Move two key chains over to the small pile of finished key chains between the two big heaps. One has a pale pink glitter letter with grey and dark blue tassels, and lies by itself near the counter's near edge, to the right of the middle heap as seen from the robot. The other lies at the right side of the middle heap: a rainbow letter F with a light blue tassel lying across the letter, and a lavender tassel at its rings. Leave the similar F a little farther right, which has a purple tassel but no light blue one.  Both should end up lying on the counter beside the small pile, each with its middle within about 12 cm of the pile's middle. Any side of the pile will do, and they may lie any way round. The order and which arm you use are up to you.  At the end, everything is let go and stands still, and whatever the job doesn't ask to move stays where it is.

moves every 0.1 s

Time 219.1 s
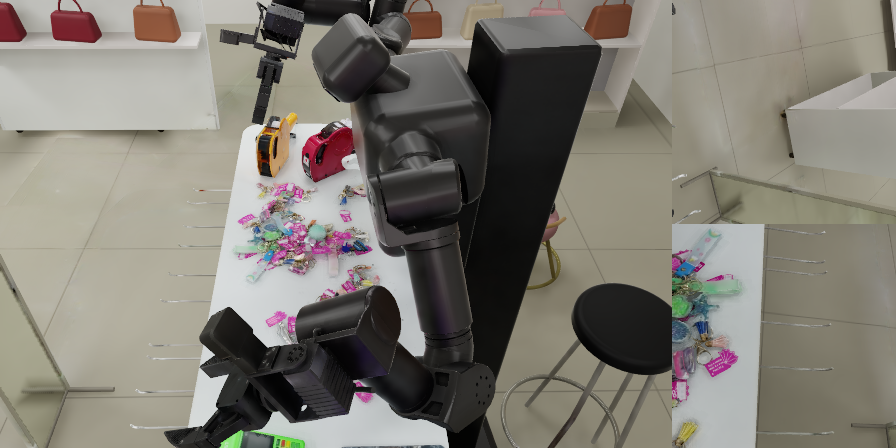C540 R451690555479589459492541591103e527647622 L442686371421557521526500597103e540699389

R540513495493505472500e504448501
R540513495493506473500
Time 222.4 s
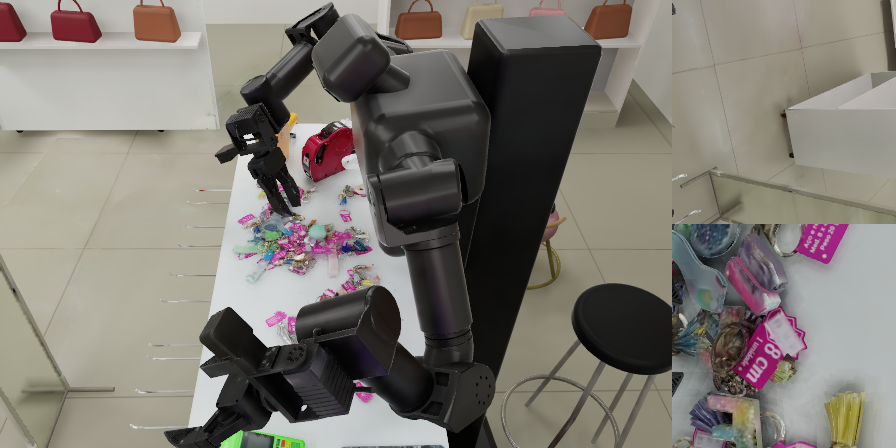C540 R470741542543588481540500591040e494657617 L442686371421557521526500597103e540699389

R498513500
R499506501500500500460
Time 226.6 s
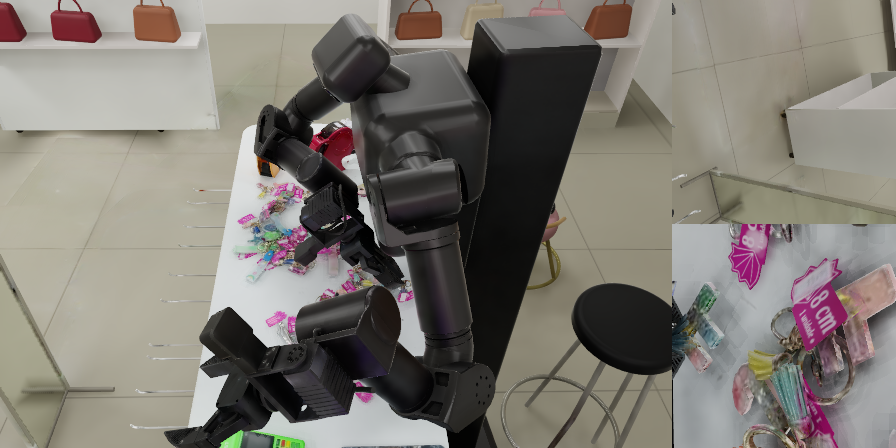C540 R533738480567575497504500600018e468694564 L442686371421557521526500597103e540699389

R500510501501500501514
R500505501501500500513
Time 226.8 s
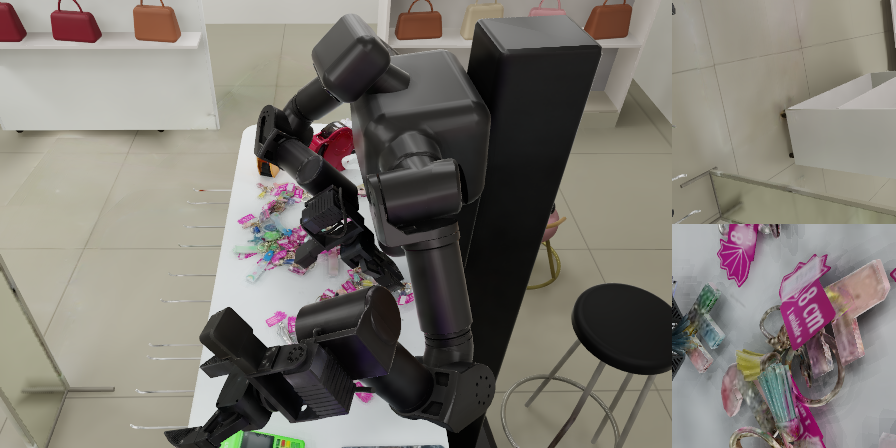C540 R533739480566575497504500600022e468694564 L442686371421557521526500597103e540699389

R499502501500500500511
hold
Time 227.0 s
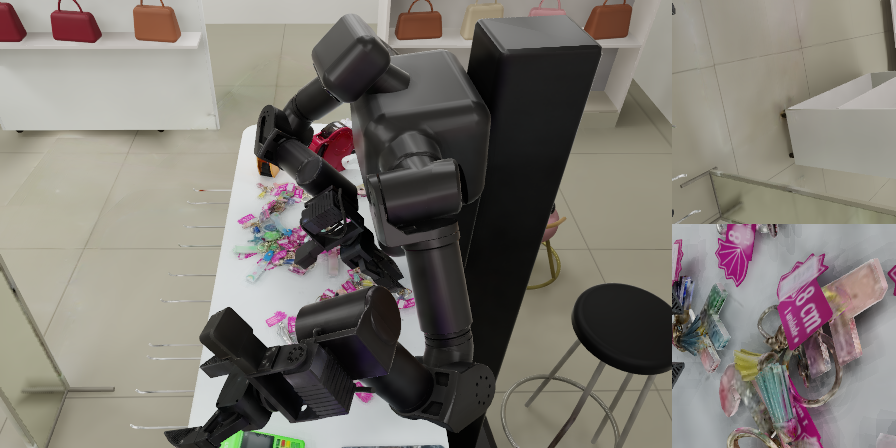C540 R533740480566575497504500600029e468694564 L442686371421557521526500597103e540699389

hold
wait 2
R493493501
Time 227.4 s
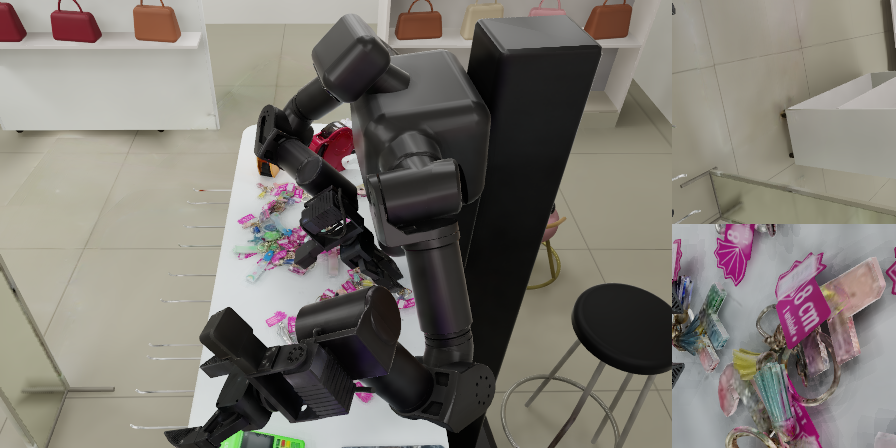C540 R533739480567575497504500600029e468694564 L442686371421557521526500597103e540699389

R486485501
R472478506500499502500
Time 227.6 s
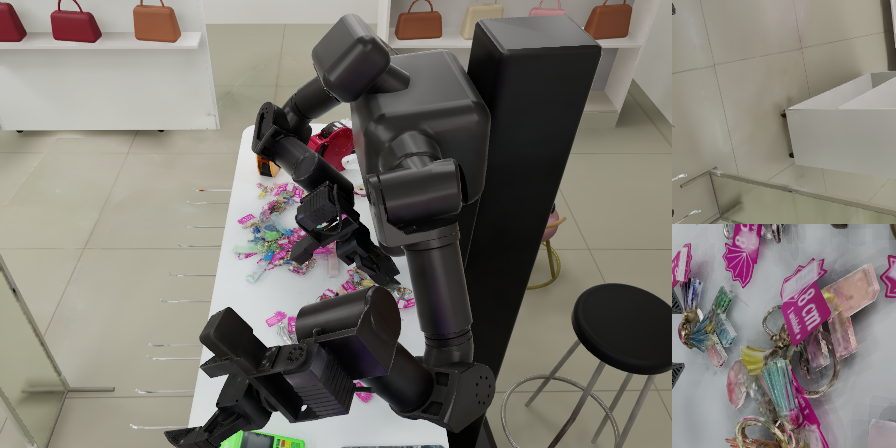C540 R530736481567574498504500600029e466692565 L442686371421557521526500597103e540699389

R464475513500498503500
R461483532499495507508
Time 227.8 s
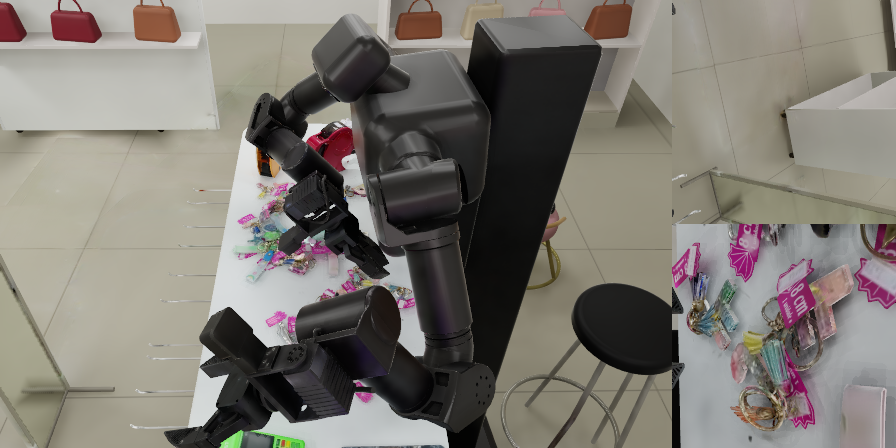C540 R523731485565576500501500600030e464688569 L442686371421557521526500597103e540699389

R464492550498491510508
R467496560499490511512e494454553
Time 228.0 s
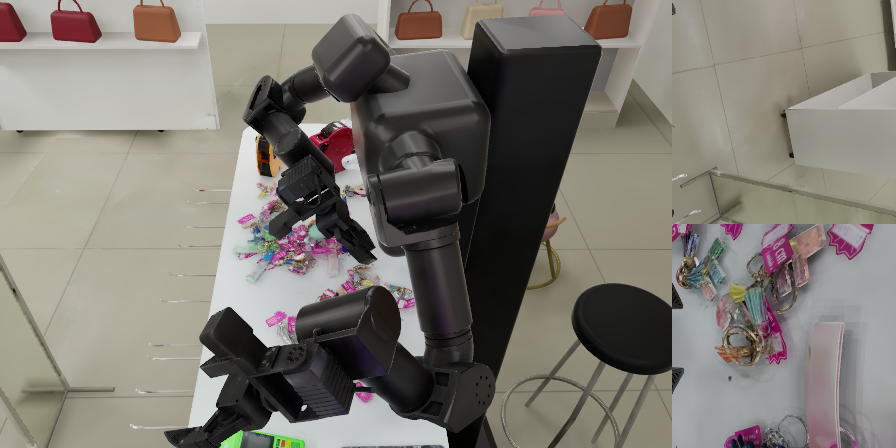C540 R516730496560580503493501600036e463682579 L442686371421557521526500597103e540699389

R468497560500490512508e498449553
R472497563500489511510
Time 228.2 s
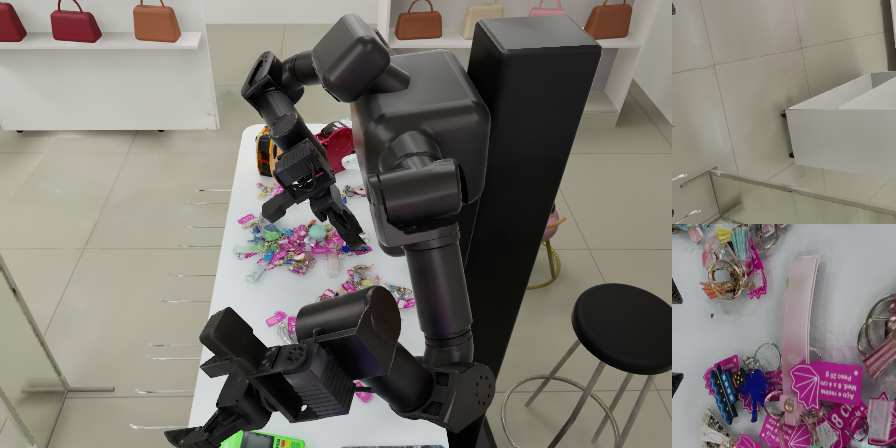C540 R510729508553585507485501599042e463672589 L442686371421557521526500597103e540699389

R478497564500488508507
R487497564500487505508e525455547
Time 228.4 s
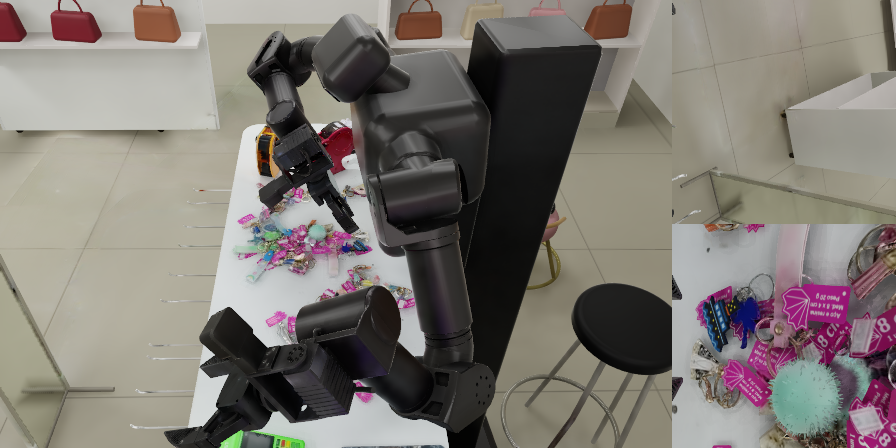C540 R507729521548587511476501597047e468664599 L442686371421557521526500597103e540699389

R494498564501486504506e529456541
R500498564501486503506
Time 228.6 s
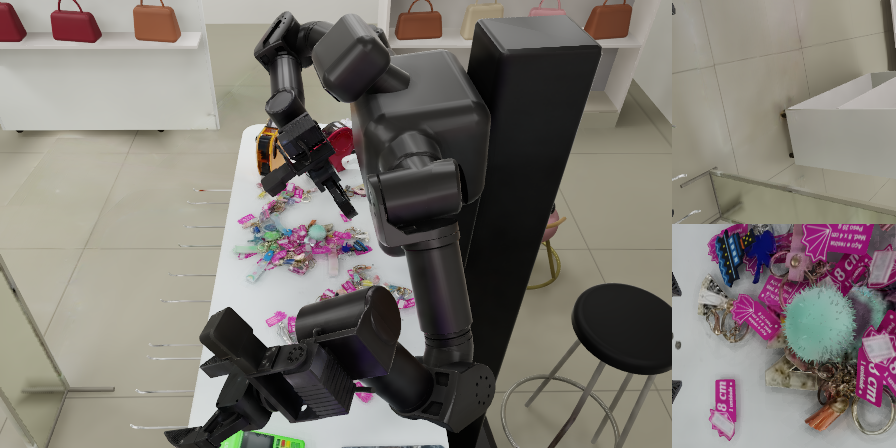C540 R506728533545588516465501594051e473656607 L442686371421557521526500597103e540699389

R507498562501485500500
R511498561502485499505
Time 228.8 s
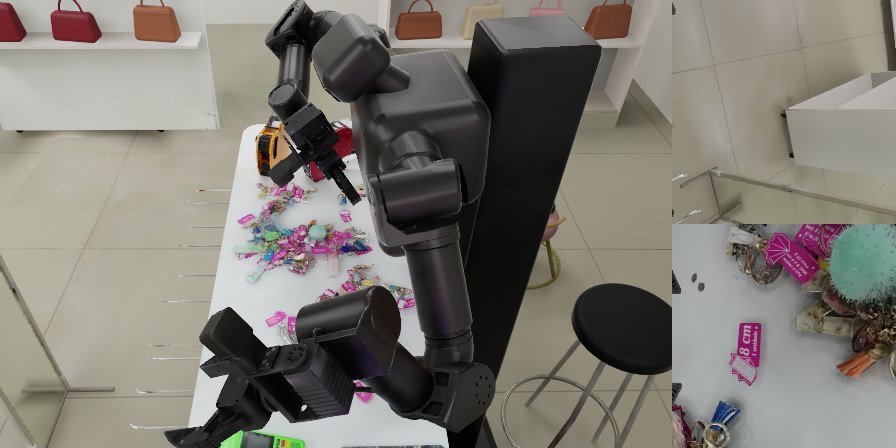C540 R508728546543588522454501589053e481650613 L442686371421557521526500597103e540699389

R511498561502485499500
R508497552501487499505
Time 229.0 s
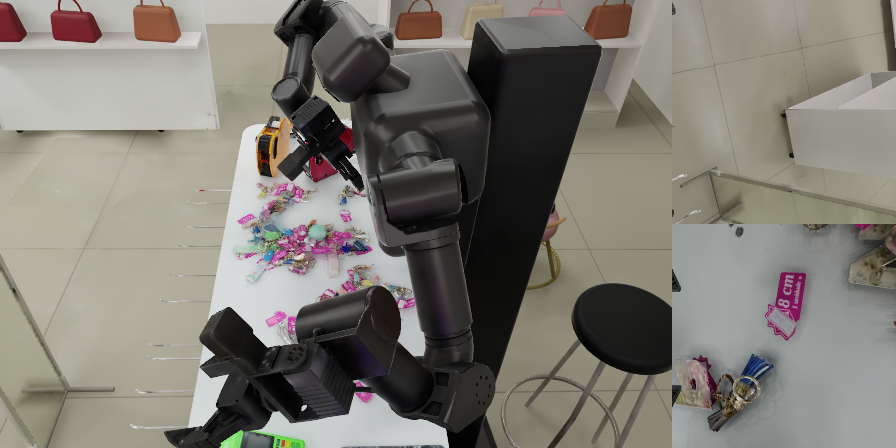C540 R511727557542587527445500584056e487645617 L442686371421557521526500597103e540699389

R506498545501489500500
R502499527501494501500
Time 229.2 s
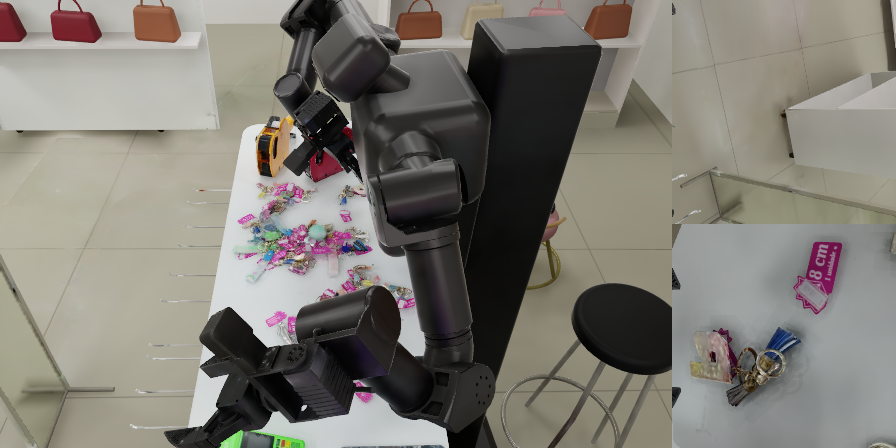C540 R512727564541586530440500580058e491642619 L442686371421557521526500597103e540699389

R499500515500497501500e511494504
R497500505
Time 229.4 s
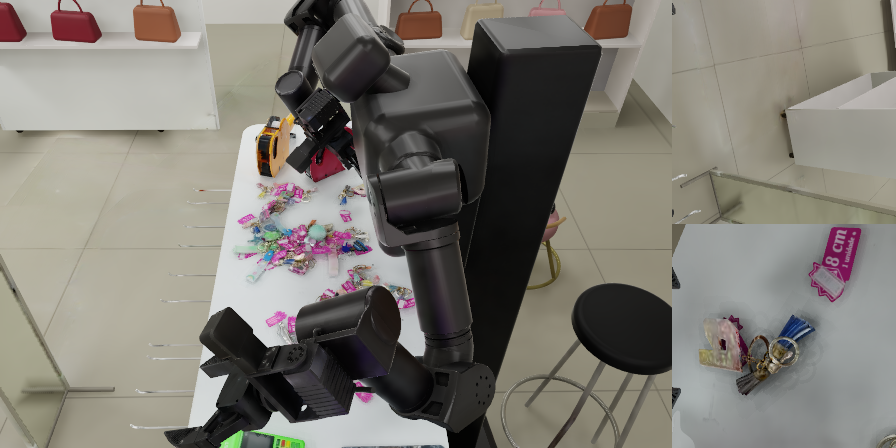C540 R513727566540586530439500579058e493641619 L442686371421557521526500597103e540699389

R497501501
hold
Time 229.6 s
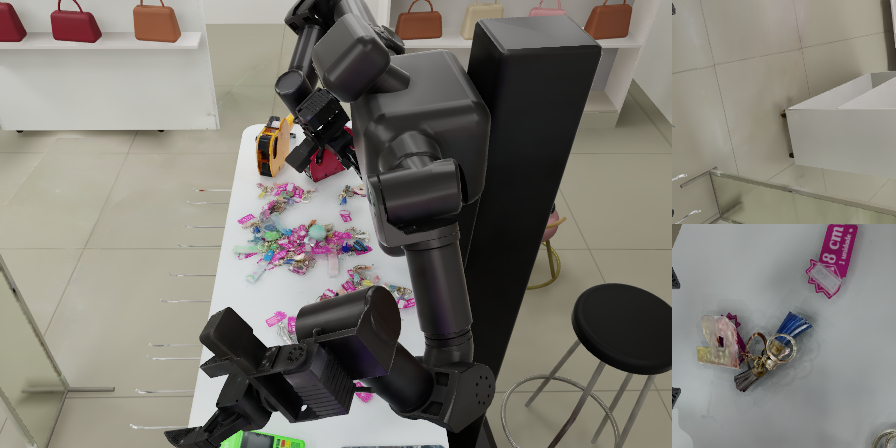C540 R512727566540587530439500579058e493640619 L442686371421557521526500597103e540699389

hold
hold
R501508503501501499500
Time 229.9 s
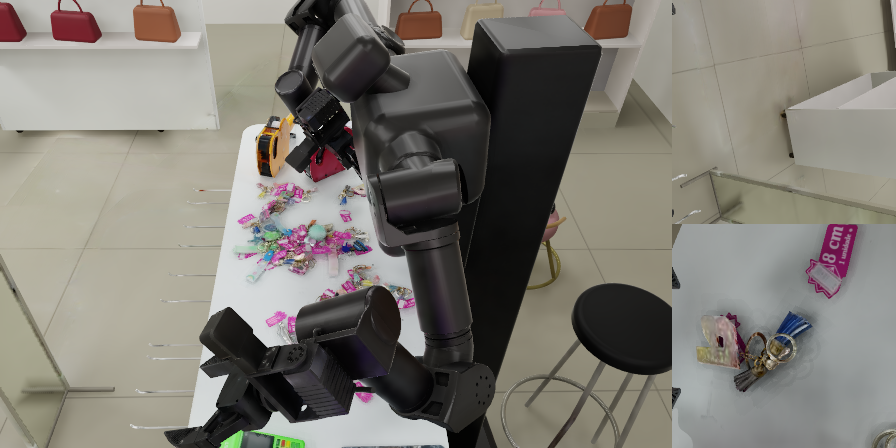C540 R512728566540587530439500580058e492640619 L442686371421557521526500597103e540699389

R504515505502501498500
R507522508503502496500e470486489
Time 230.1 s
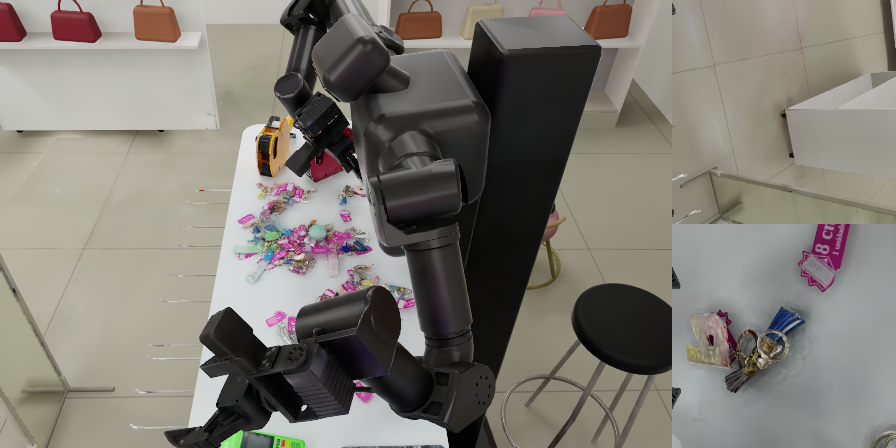C540 R513731567541586530441500580058e488638618 L442686371421557521526500597103e540699389

R510526509503503495500e468490487
R508524510503502497500
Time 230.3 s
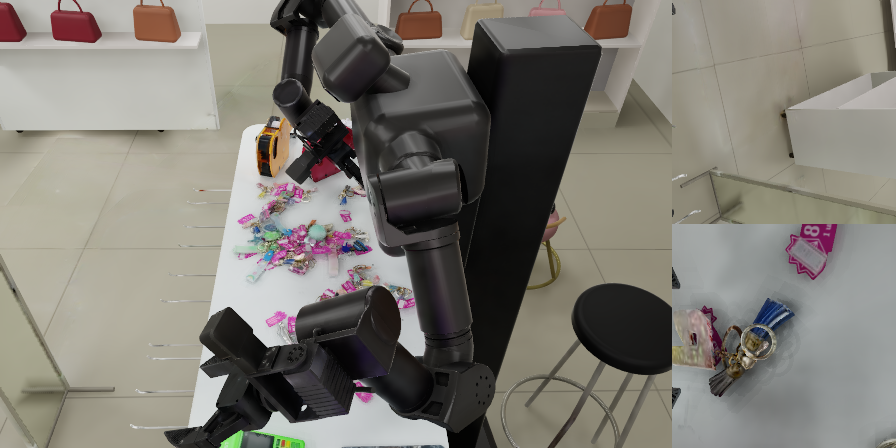C540 R514737569544584531442500582058e483637615 L442686371421557521526500597103e540699389

R507520506502501498500
R504515502e482501490
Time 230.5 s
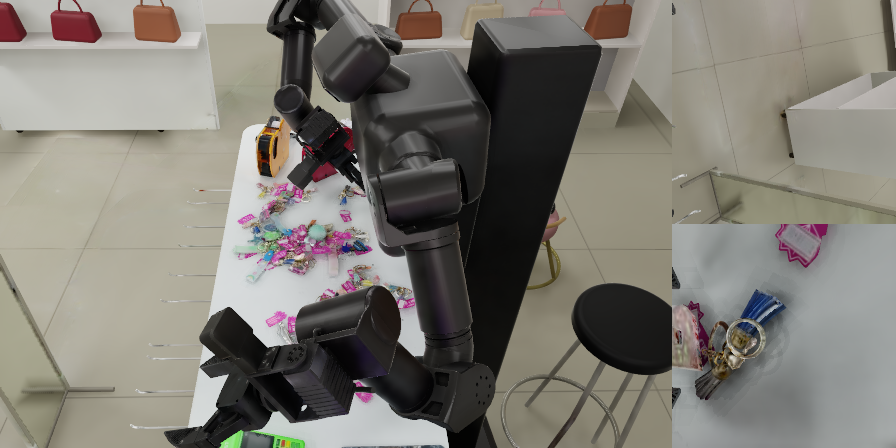C540 R515740569545584531443500582058e480637614 L442686371421557521526500597103e540699389

R502511502e483500491
R501505502501499499460
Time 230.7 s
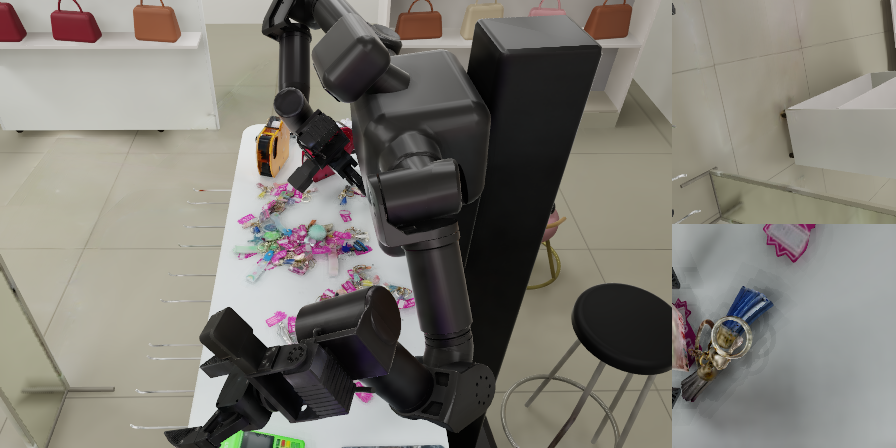C540 R515742570545584531443500582054e477637612 L442686371421557521526500597103e540699389

R502502501501500499460
R500500500500500500460
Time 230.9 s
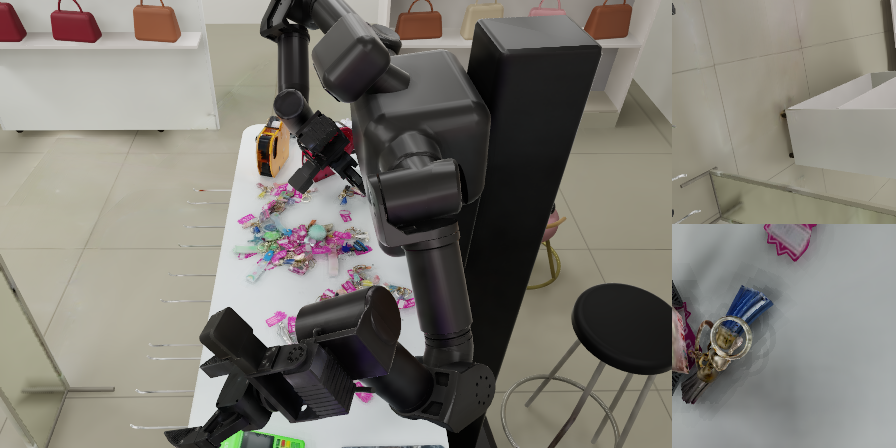C540 R516742570545583532443500582038e476637612 L442686371421557521526500597103e540699389

R500500500500500500463
R500500500500500500463
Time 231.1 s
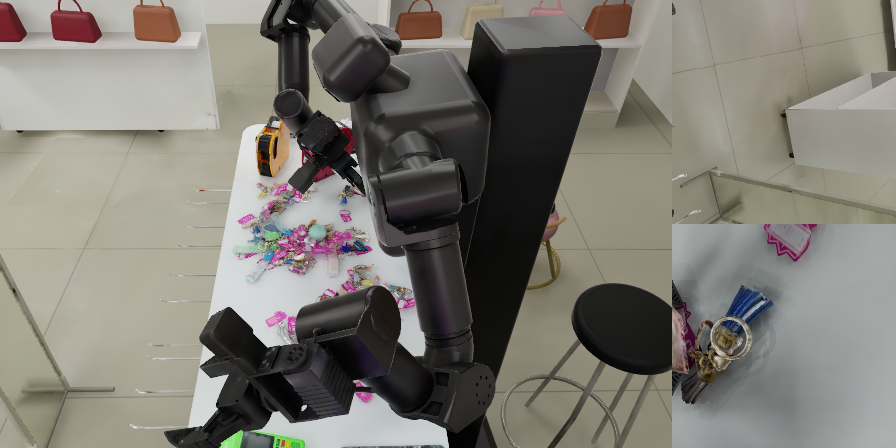C540 R516742570545583532443500582038e476637612 L442686371421557521526500597103e540699389

R500500500500500500463
R499494499
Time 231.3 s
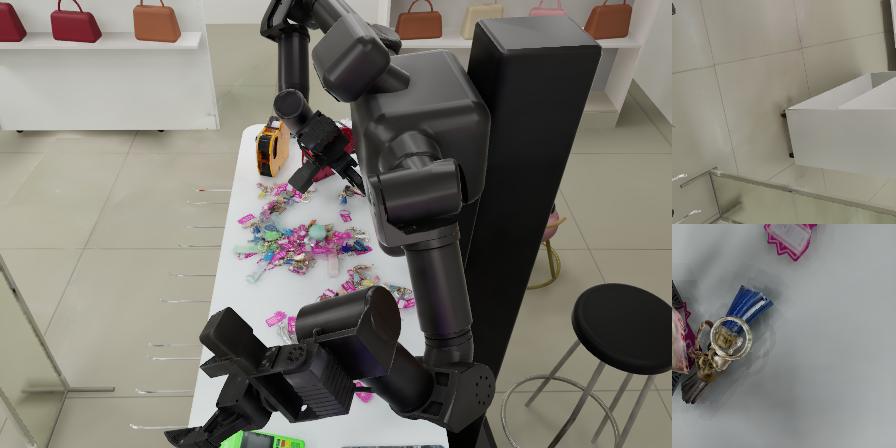C540 R515742570546583532443500582038e477637612 L442686371421557521526500597103e540699389

R498487499
R494480491499504502490
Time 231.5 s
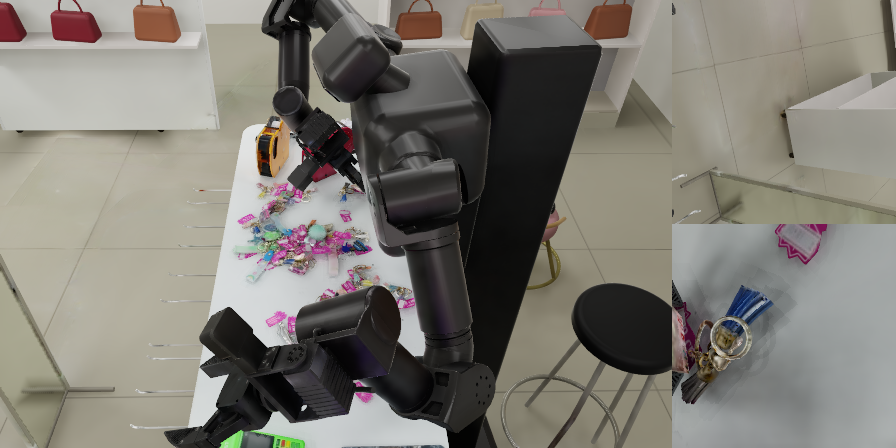C540 R515739569546583532444500583038e479636613 L442686371421557521526500597103e540699389

R490477484498508504490
R487480481497510505490
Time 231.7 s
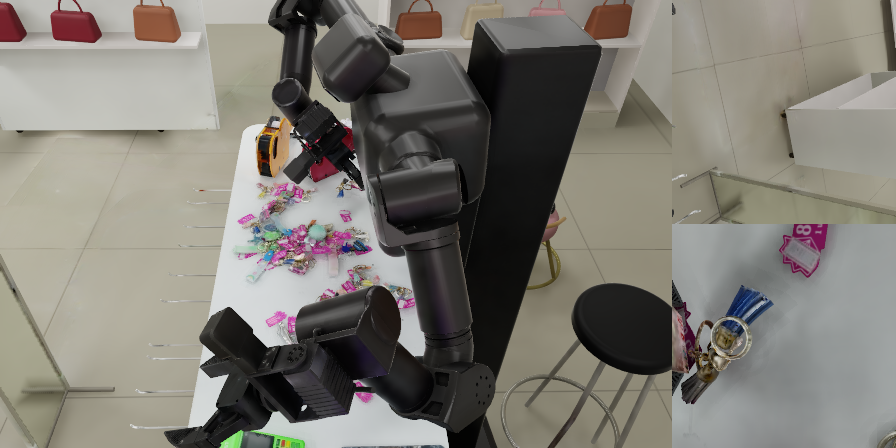C540 R514734566546584528449499586038e483635615 L442686371421557521526500597103e540699389

R486485481497510505490e515489506
R491492488498506503490e503489500
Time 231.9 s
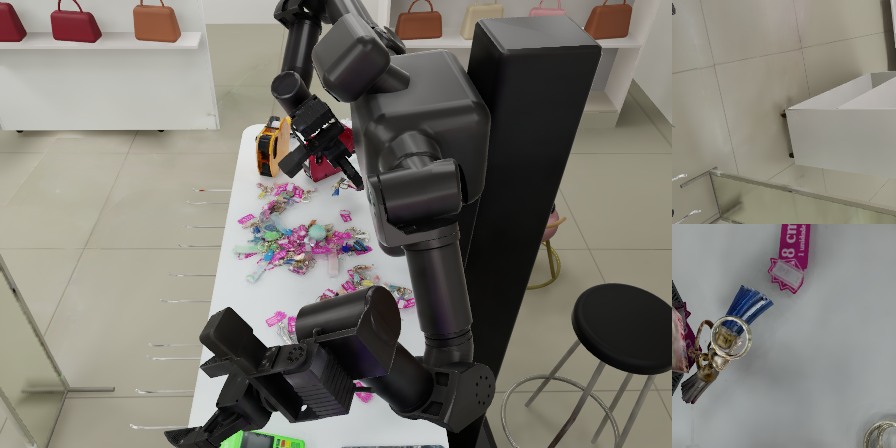C540 R511732562545586523455500589038e486634617 L442686371421557521526500597103e540699389

R495497498
hold
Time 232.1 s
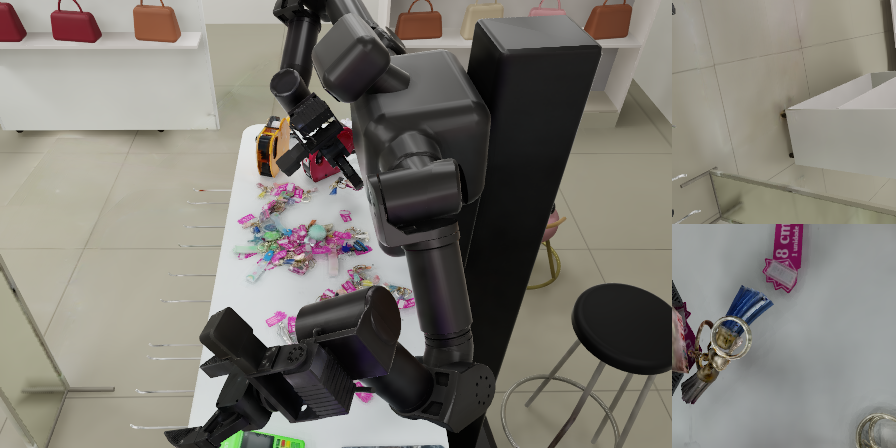C540 R511732562545586523455500589038e486632617 L442686371421557521526500597103e540699389

hold
R495498482499506501490
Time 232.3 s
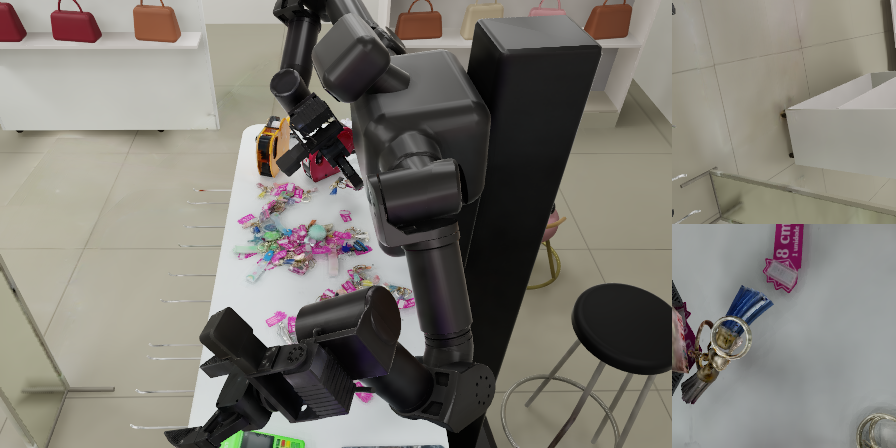C540 R510732561545587522457500590038e485632616 L442686371421557521526500597103e540699389

R489496465499513502490
R486494450499518502490
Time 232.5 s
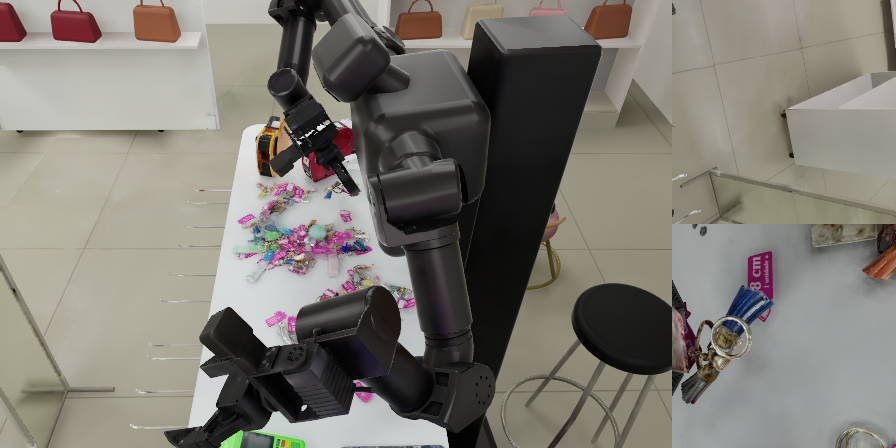C540 R508731552546587516469500595038e481631614 L442686371421557521526500597103e540699389

R485494442499520502490e461490477
R493495439500520500490
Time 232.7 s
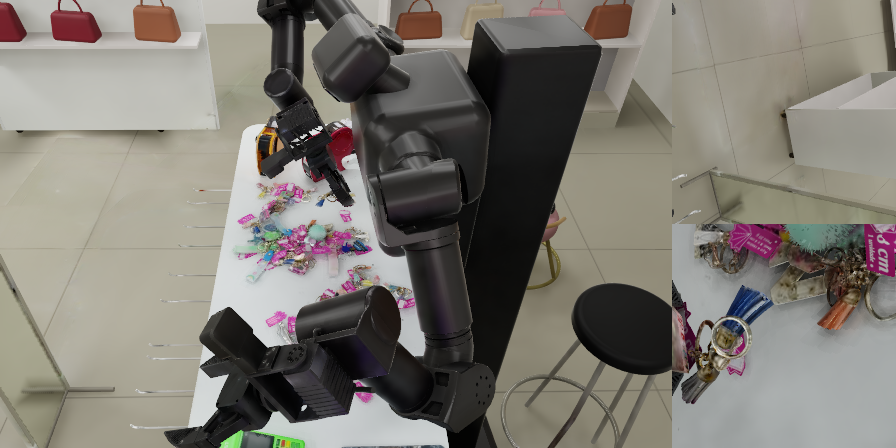C540 R505729540547588507485500599038e474630609 L442686371421557521526500597103e540699389

R503497439500519498490
R517499443499515496490
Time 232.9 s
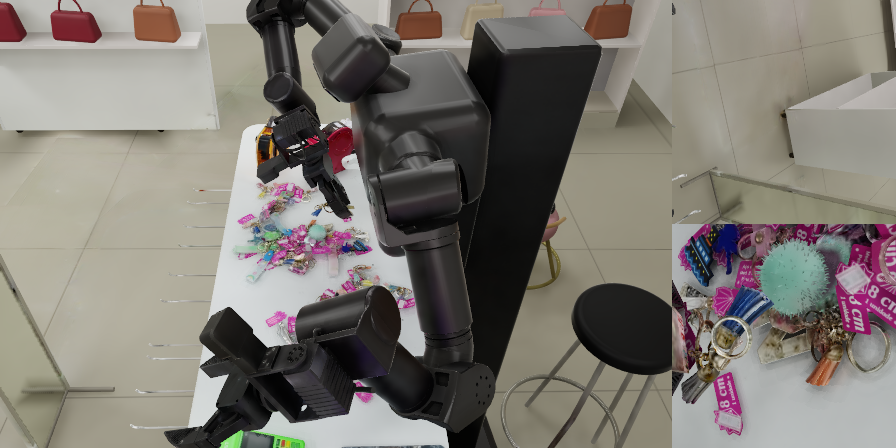C540 R504729528548588502498499600038e467634605 L442686371421557521526500597103e540699389

R530500443497514492490
R541501443497514488490
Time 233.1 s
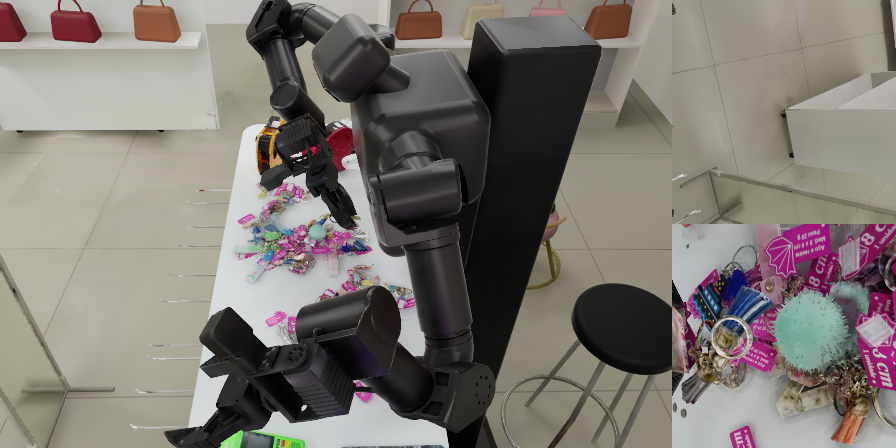C540 R509730519551586497507500600038e465648602 L442686371421557521526500597103e540699389

R547501442497514487490e495582472
R550505449497511488490e497572467
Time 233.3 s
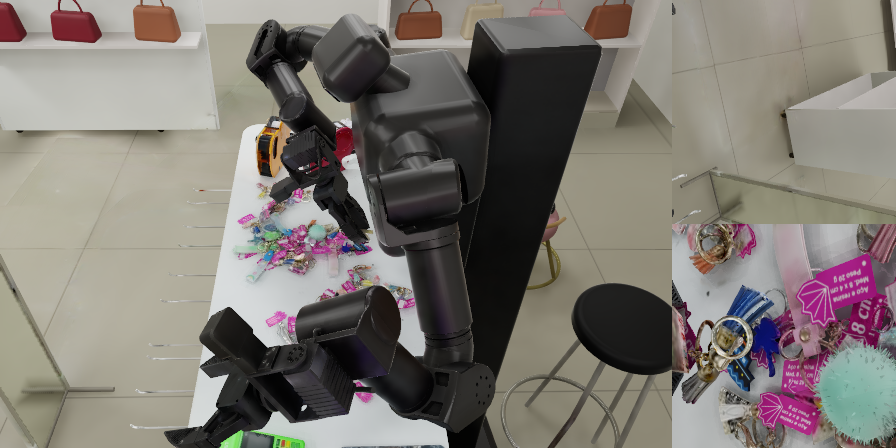C540 R517731508556582490517500599038e464662597 L442686371421557521526500597103e540699389

R549508461498507490490
R536515480499503494490
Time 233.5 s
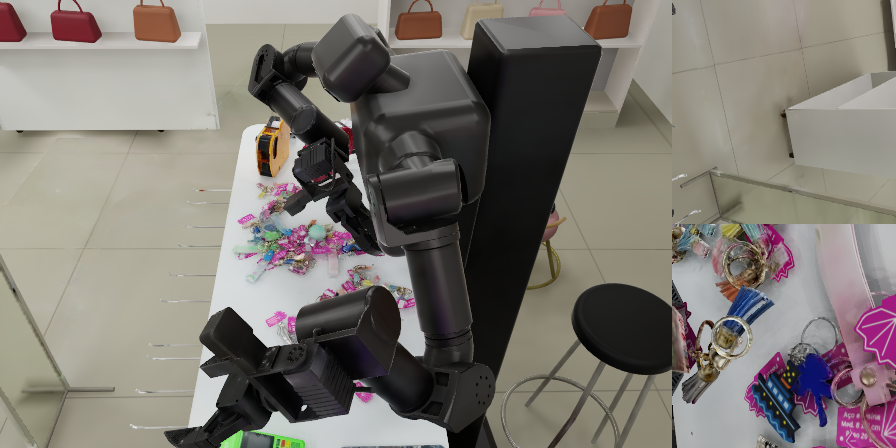C540 R525733501560579487521501598038e464671591 L442686371421557521526500597103e540699389

R525520492e512530490
R513520499e517523500
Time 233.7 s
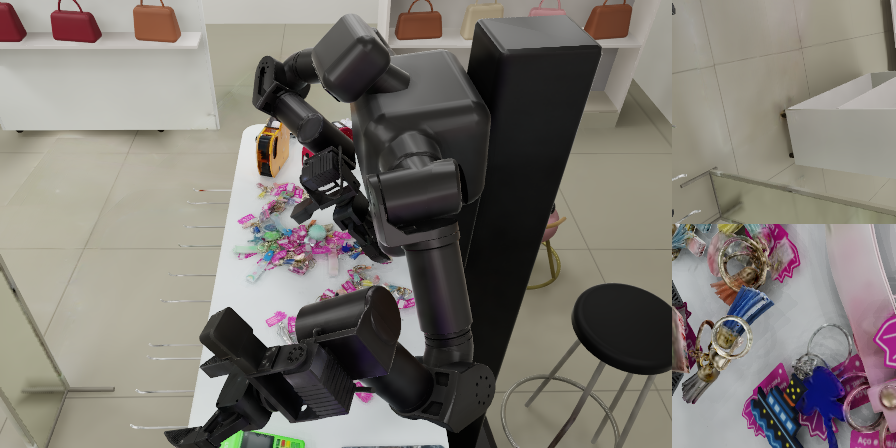C540 R528737500560579486521501598038e466676590 L442686371421557521526500597103e540699389

R511515500
R504508499500500499514
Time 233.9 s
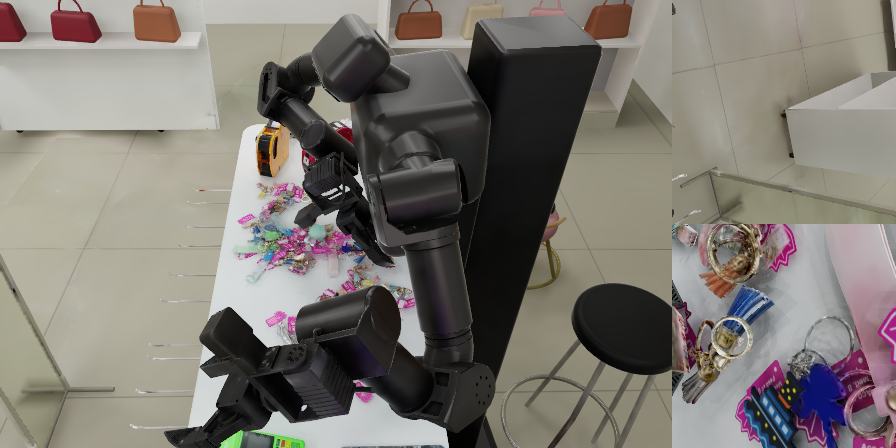C540 R530740500561578487521500598038e468679590 L442686371421557521526500597103e540699389

R502503500500500500512
R501500500500500500511e509507503
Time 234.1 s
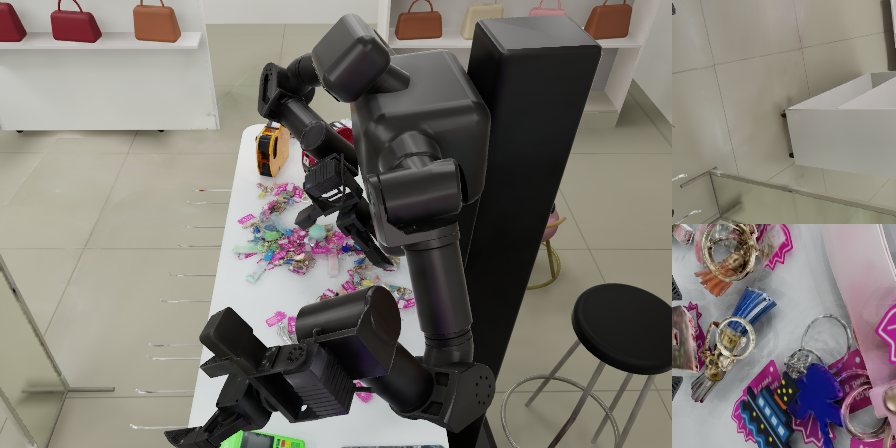C540 R530740500561578487521500598047e468679590 L442686371421557521526500597103e540699389

Re509507503
R502500499
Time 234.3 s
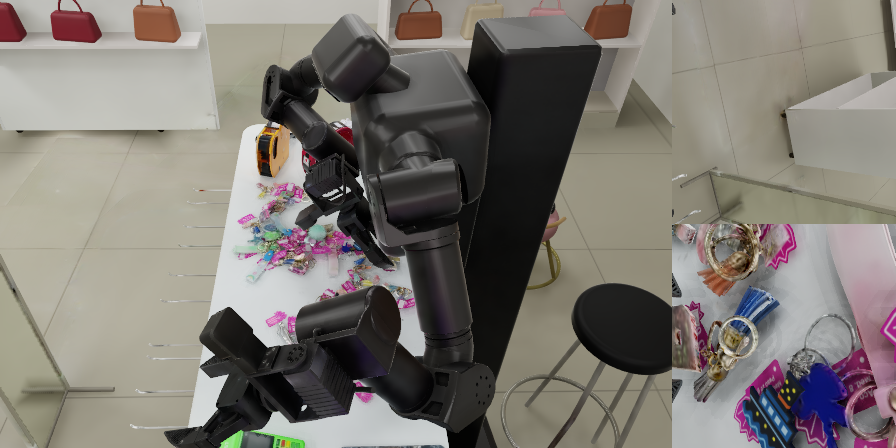C540 R530740500561578487521500598049e470680590 L442686371421557521526500597103e540699389

hold
hold
